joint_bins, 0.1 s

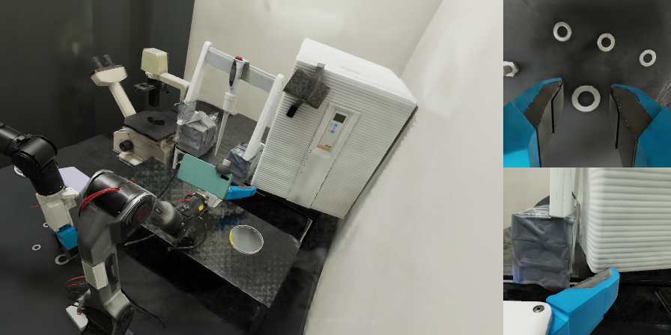R joints -1 88 -30 0 -55 137, 517 -300 213, 100 -5 -6, -5 -100 1, 157. L joints -70 92 -71 9 68 71, 114 -22 33, 11 -8 -99, -20 -98 6, 44. Camera -242 -525 782, 82 19 -54, 38 -88 27

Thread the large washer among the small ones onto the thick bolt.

128 128 128 128 128 128 255 126 130 128 128 129 126 72
